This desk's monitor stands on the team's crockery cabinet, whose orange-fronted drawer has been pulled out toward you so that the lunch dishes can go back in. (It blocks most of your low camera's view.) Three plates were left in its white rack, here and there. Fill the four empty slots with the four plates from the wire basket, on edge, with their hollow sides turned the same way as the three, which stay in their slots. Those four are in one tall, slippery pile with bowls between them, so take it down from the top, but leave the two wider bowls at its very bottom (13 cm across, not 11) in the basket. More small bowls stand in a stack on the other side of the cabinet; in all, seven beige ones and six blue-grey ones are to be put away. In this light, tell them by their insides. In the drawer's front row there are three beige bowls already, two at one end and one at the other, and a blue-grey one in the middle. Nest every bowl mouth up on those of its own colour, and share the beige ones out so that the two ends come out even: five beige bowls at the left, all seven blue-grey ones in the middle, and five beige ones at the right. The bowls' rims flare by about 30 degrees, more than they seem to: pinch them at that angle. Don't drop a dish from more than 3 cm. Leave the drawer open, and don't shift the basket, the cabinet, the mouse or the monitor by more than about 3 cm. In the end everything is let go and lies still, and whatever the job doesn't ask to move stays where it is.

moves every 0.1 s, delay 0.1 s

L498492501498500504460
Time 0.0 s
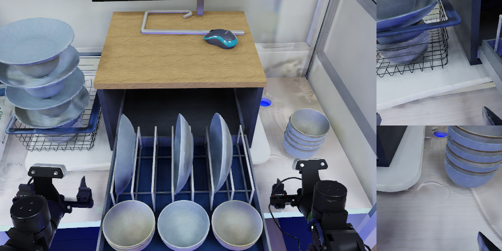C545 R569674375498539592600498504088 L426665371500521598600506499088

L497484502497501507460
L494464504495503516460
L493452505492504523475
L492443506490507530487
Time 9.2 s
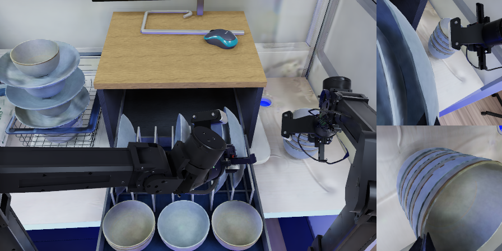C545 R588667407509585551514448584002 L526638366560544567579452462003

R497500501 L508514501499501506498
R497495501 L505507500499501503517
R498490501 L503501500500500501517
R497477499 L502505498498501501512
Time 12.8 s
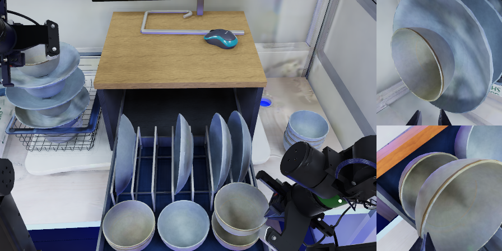C545 R538647334457587524424451543002 L408600404488573567508568427018

R497497503 L505512499495502496500
R498497503 L504509499496501497500
R499498502 L503504499
R499498501 L502503499
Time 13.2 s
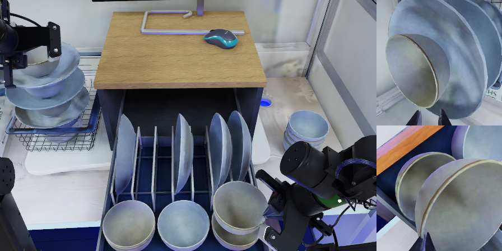C545 R538647334456587524425450543002 L410602404491576565509565425018

hold
hold
hold
hold
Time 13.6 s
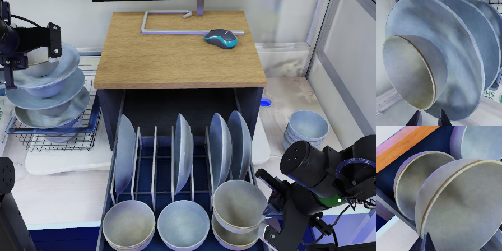C545 R537646334456586525425450543002 L410603404492576564509565424018

R500507500499502500499 L500505505
R500514499499504499499 L499510510
R501526499498506498499 L499514516
R501532499498509499499 L499515518500500500500
R501530500498507499499 L499512515
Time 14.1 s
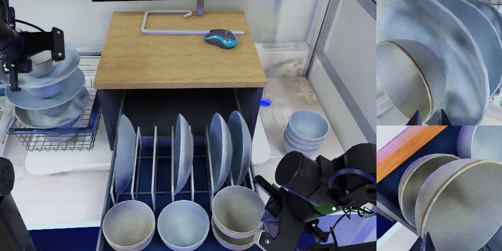C545 R538655334460588526427452549002 L410608408492577563509563423018

R500523501499505500499 L499510512
R499517501 L499507508501500500490
R500514500 L499504506501500501490
R500508500500501500521 L500501504501500501495
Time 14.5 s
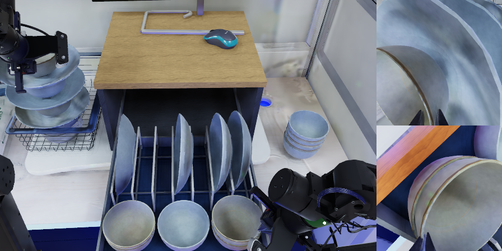C545 R537662334460588526429452552002 L409612411492578563509563423011

R501503501500501500521 L499498502
R502502500500500499514 L498498501
R504504498 L498498501
R504504498 L499498501
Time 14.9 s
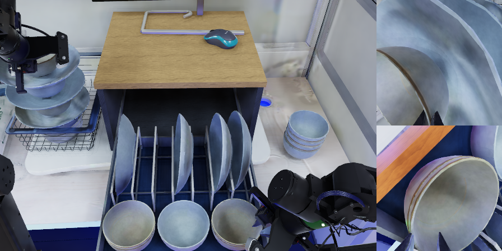C545 R536662334459587528431450552022 L409612412492578563509563423007

R504504498 L499498501
R504504498 L499498501
R503504499 L499499501501500500493
R502503499 L499499501501500500493
L500499501501500500495
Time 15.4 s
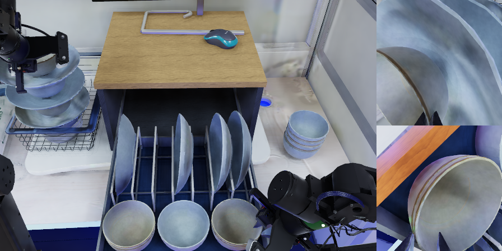C545 R537663334460588527430452552022 L409612412492577563509563423006

L500499500500500500495
L499499500500500500495
R503492497
R507484495
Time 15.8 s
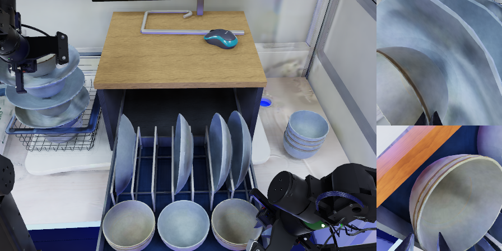C545 R538663334461588527429452552022 L409612412492577563509563423006

R516477505499509498500 L501491500502500500495
R524476515499517496500 L501483500503500500495
R532481528499527494500 L502471498507500500495
R536487537500533493500 L502464495509500501495
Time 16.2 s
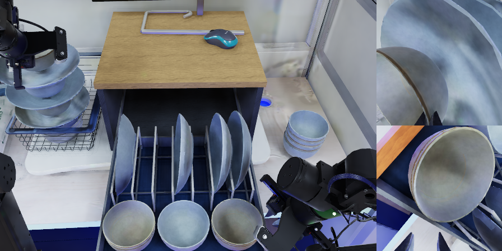C545 R544654338468589532437455563022 L409607412492575565509566425006

R538491544500534494500 L509471485507502500495
R537493547501532496500 L514482476502505500495
R536494553503529499500 L523495459496510500495
R536495557505527501500 L530501448492514499495
